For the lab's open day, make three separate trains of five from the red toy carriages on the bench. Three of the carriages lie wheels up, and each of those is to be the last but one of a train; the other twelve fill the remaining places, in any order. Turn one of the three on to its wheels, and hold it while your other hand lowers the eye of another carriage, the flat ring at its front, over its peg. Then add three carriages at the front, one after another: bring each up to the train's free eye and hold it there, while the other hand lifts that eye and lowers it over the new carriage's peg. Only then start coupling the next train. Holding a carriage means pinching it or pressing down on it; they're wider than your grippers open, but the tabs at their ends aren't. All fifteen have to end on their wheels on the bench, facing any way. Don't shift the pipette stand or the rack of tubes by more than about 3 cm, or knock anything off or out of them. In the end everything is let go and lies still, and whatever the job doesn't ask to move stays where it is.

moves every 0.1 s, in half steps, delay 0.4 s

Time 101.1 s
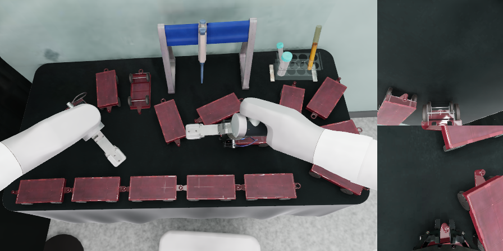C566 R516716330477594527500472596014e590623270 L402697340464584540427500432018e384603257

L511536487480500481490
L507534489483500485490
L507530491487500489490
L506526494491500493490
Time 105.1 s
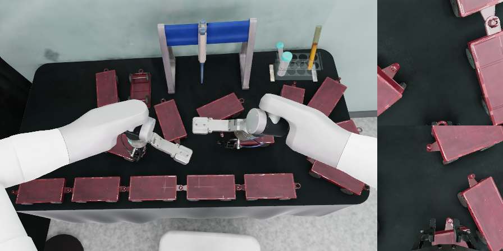C566 R514705324460589523510480597030e600622263 L448711315484598506466500406018e400609272

R510502473494508529500 L504506502e508492505
R508500477494508527500 Le506488506
R507500487495506516500 L496500504
R505498488497506514500
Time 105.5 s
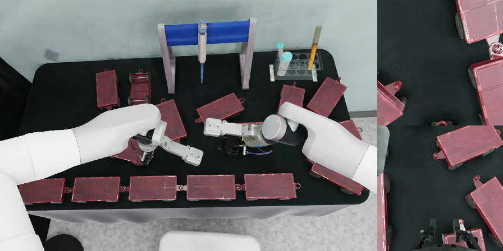C566 R514704319446582521517486598030e606625256 L453713312483598505470499405018e403611275

R503492488498506520500
R505498490497504514500
R505500492497504512500
R503492490499504518500
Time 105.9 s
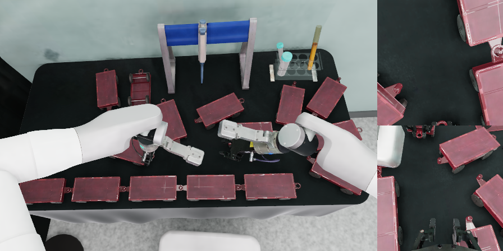C566 R515704315434572521523493597030e611627249 L454713312483598505471500404018e404610275

R507496489498506520500
R507498491497506518500
R506502496499504508500
R506504498 Le502490502
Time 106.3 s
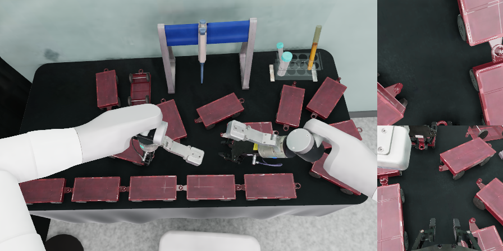C566 R515702313427564522526497596030e614628246 L454713312483598505471500404018e404610275

Re502508494 Le502490502
Re502508494
hold
hold
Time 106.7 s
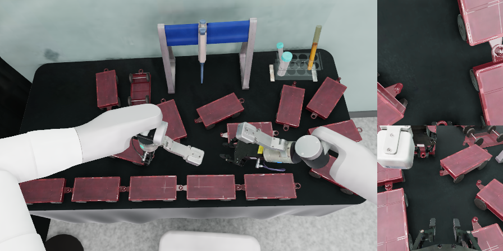C566 R516701312421557524529500596030e615630242 L454713312483598505471500404018e405610275

hold
hold
hold
hold
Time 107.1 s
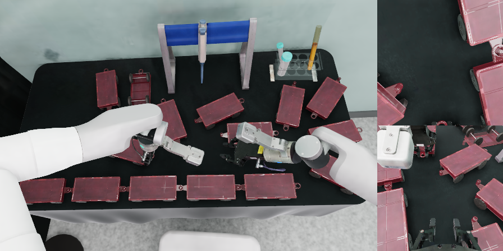C566 R516702312422557524529500596030e615630242 L454714312483598505470500405018e405609276

hold
hold
hold
L500500500500498500514
L500500500500498500514
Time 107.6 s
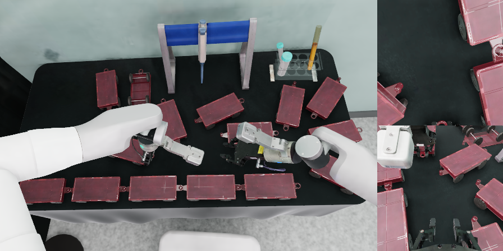C566 R516702312422557524530500596030e615630242 L454713312483598505470500404018e405609276

L500500500500500500513
L502500500
L502500500
L502500498
L500500498
L500500500
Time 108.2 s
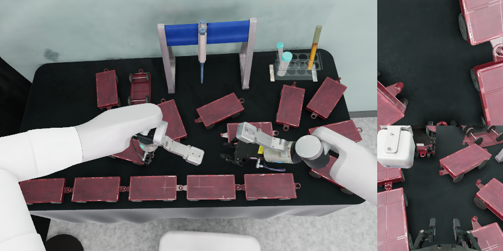C566 R516702312422557524530500596030e615630242 L453713312483598505471500404031e405608276

hold
L508478501500498498500
L516456501
L536458521500492494500
L551474538499486490500
L547486540499488492500
L547496538499486490500
L553500542497482486500
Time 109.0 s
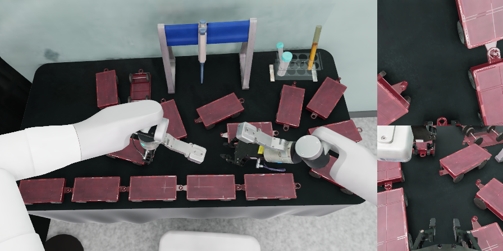C566 R516702312422557524530500596030e615630242 L456709313485599504472500404031e406607276

L558500548497480486500e546512518
L539500531499488492500e533502513
L537500531501486490500
L547500538499478484500
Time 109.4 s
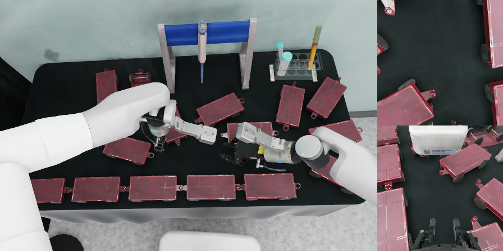C566 R516702312422557524530500596030e615630242 L466706321491600502482500402031e411608279

L543500537499480486500
L543502535501478484500
L545502535500472480500
L530500522499480486500
